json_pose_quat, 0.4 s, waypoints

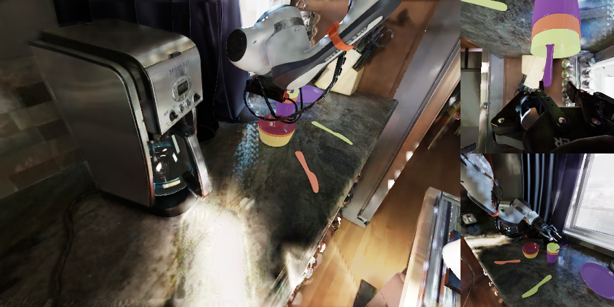R 622 -200 180, 0 -92 -39, 100 0 1, 45. Camera 258 541 428, 52 -60 -61, -75 -67 1
{"arm": {"position": [0.622, -0.200, 0.180], "rotation": [0.395, 0.591, 0.587, -0.388], "gripper": 0.045}}

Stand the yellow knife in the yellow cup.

{"arm": {"position": [0.593, -0.191, 0.187], "rotation": [0.372, 0.559, 0.671, -0.313], "gripper": 0.044}}
